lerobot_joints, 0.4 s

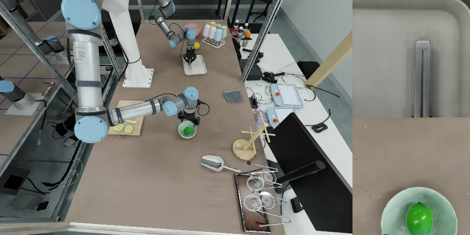R joints 64 -91 102 -78 129 -35, 480 -592 119, 0 0 -100, 93 -36 0, 88. L joints -37 -123 -86 -101 -115 19, 490 204 21, 0 0 -100, -99 -14 0, 17. Camera 448 -1142 1009, -5 56 -83, 100 5 -3
{"right_j1.pos": 64.1, "right_j2.pos": -90.9, "right_j3.pos": 102.4, "right_j4.pos": -78.4, "right_j5.pos": 129.2, "right_j6.pos": -35.2, "right_grip.pos": 100, "left_j1.pos": -37.3, "left_j2.pos": -123.3, "left_j3.pos": -86.4, "left_j4.pos": -101.1, "left_j5.pos": -115.1, "left_j6.pos": 18.5, "left_grip.pos": 20}

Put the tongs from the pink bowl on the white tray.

{"right_j1.pos": 64.1, "right_j2.pos": -90.9, "right_j3.pos": 102.4, "right_j4.pos": -78.4, "right_j5.pos": 129.2, "right_j6.pos": -35.2, "right_grip.pos": 100, "left_j1.pos": -37.6, "left_j2.pos": -123.0, "left_j3.pos": -87.9, "left_j4.pos": -99.9, "left_j5.pos": -115.3, "left_j6.pos": 18.8, "left_grip.pos": 50}
